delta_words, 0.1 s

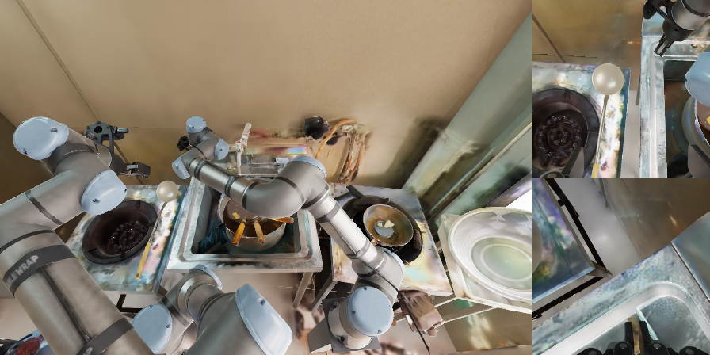R -338 841 775, -18 98 10, 51 1 86, 9. L -416 524 459, -6 88 47, 100 2 8, 88. Camera 951, 0 76 65, 100 1 0

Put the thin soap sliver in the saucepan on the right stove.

R right 1 up 1 near 2 tipaway 0 close 9 L open 1
